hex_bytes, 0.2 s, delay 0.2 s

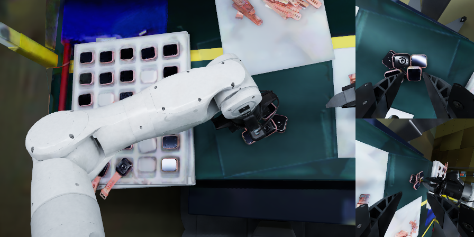R 136 762 177, -72 69 -10, -67 -73 -14, 55. L -57 848 164, 5 99 -9, -91 0 -42, 42. Camera 893, -27 94 20, 96 27 0

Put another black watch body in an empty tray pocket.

8008008008008008005158028088307FB7FF8077E9
